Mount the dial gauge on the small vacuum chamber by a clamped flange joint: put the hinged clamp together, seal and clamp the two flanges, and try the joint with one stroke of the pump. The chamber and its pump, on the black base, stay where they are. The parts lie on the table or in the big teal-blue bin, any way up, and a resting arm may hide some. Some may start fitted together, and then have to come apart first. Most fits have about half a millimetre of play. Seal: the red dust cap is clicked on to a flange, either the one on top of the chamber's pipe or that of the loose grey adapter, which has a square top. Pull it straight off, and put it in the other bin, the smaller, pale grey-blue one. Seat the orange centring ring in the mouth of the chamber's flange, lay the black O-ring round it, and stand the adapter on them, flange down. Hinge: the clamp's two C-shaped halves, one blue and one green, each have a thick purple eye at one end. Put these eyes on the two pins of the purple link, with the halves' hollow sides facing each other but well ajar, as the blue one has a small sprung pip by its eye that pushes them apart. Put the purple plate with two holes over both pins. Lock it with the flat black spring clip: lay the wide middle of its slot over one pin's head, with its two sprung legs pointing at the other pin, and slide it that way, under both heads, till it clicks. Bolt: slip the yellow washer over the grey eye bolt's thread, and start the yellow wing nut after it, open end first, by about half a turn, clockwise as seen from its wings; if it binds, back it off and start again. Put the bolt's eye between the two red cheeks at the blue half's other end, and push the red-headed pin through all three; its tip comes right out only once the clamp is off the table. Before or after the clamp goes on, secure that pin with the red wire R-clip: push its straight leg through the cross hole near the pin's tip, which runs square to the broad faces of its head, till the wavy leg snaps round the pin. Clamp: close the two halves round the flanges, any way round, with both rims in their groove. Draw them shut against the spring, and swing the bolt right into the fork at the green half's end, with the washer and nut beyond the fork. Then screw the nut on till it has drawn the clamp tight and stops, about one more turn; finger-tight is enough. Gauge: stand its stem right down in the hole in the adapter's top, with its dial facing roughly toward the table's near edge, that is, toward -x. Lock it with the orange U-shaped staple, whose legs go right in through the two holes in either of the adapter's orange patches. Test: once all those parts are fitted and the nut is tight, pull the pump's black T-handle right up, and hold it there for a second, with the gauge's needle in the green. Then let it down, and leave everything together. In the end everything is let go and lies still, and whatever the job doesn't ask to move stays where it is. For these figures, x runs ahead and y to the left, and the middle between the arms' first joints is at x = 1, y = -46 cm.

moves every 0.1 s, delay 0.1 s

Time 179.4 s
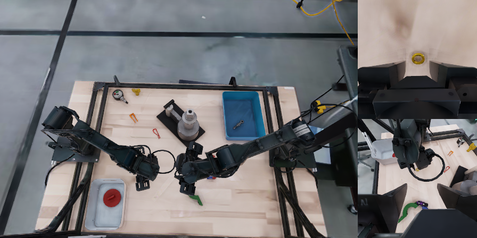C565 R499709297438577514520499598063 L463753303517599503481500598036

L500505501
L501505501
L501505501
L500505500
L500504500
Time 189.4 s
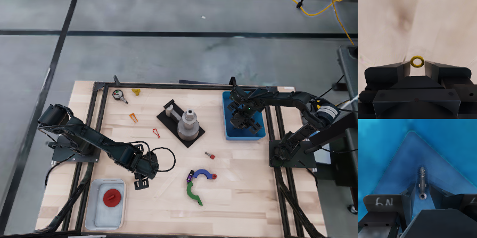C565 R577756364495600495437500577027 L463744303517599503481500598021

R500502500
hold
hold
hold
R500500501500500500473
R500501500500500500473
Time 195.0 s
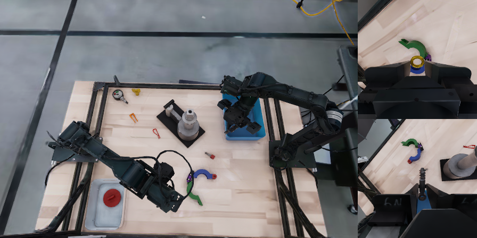C565 R552708335477589461434515574015 L492706273537593497422532554021

R494497492497500502490 L502499499499497499490
R492498489495500503490 L501500500498495499490
R490498488494500503490 L501500501498494499490
R490498488494499503490 L500500500498494499490
R490498488494499503490 L500500500498494498490
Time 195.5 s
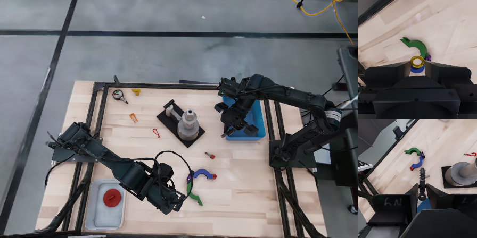C565 R548707331473585454433518572015 L492706273538592498419535547021

R490498488494500503490 L500499500497494498490
R494498493496500502490 L500500500498496499490
R495499493496500502490
R493499490495500503490
R490499488494500503490
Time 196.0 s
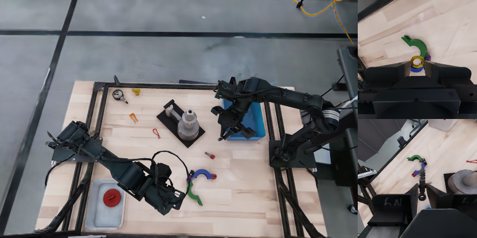C565 R544707326469579447432521570015 L492706273540592498417537541021

R490498488494499503490
R490499488494499503490
R491499488494500503490
R491499489494500503490
R491499488494500503490
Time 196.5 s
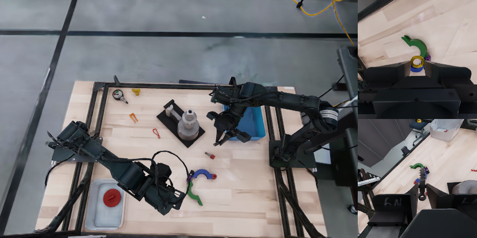C565 R540706320466572440431524568015 L492706273540592498417537541021

R490499488494500503490
R490499488494500503490
R491499488494499503490
R491499488494499503490
R491499489494500503490
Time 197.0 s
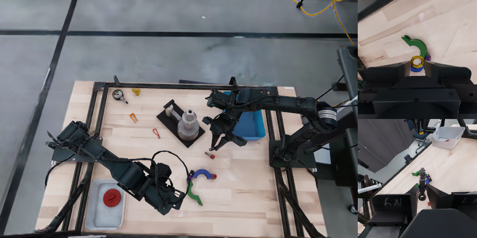C565 R534706314462563432429528565015 L492706273540592498417537541021

R491498489494500503490
R491499488494499503490
R491499487494499503490
R490499488494500503490
R491499488494500503490
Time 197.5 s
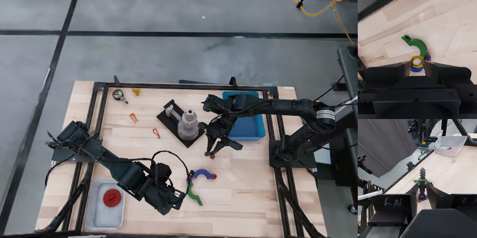C565 R529706308459554426427530562015 L492706273540592498417537541021

R491498489495500503490
R491499489494500503490
R490499489494499503490
R491499488494499503490
R491498488494499503490
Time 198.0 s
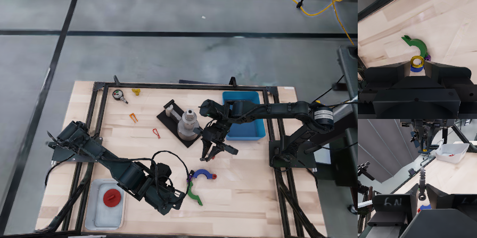C565 R524706302457544421425532558015 L492706273540592498417537541021

R491499489494500503490
R491499489495500503490
R491500488495500503490
R490500488494500503490
R491500488494499503490
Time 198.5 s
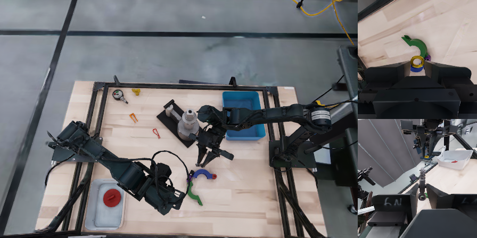C565 R520706297455535418424533556015 L492706273540592498417537541021

R491500489494499503490
R491500489495500503490
R493499491496500502490
R493501492496500502490
R492503491496500502490
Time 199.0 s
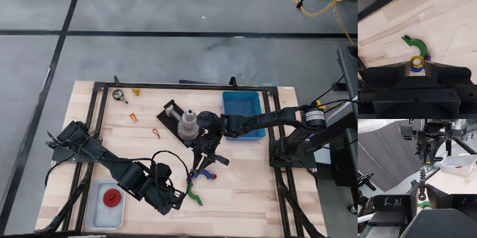C565 R515706292454525415422534553015 L492706273540592498417537541021

R491503489496500502490
R491503488496499502490
R491503489495500503490
R491503489495500502490
R491503489496500502490
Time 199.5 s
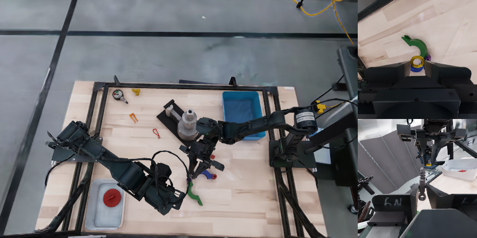C565 R511708286453517413421535550015 L492706273540592498417537541021

R492502492497500502490
R492503492497500502490
R491504491496500502490
R491504489496500502490
R491503489496500502490
